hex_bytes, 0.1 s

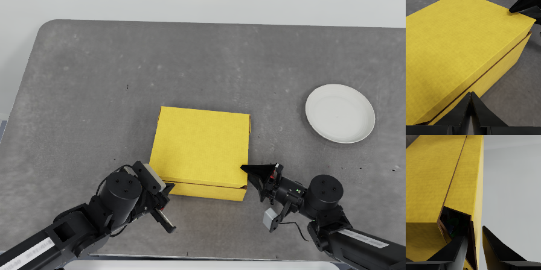R 103 726 271, -83 16 54, -8 -98 17, 14. L -70 709 223, 57 64 52, 66 3 -75, 0. Camera 848, 0 89 45, 100 0 0

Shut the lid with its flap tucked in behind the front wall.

800800800800800800DAD8008008008017FC7F2FFF
